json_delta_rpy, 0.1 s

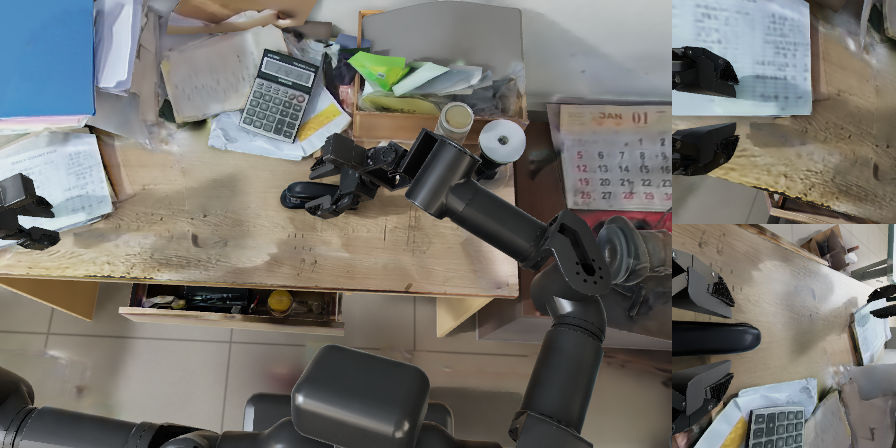R 510 105 48, 4 71 -70, 100 -6 0, 55. L 419 627 35, 21 -29 -94, -92 -37 -9, 33. Camera 69 39 1147, 32 1 -95, 4 -100 0

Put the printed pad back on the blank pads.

{"right": {"position": {"x": 0.5, "y": -0.1, "z": -0.1}, "rotation": {"roll": -0.1, "pitch": -0.1, "yaw": 0.1}, "grip": 0.85}, "left": {"rotation": {"roll": 0.0, "pitch": 0.0, "yaw": -0.3}, "grip": 0.61}}
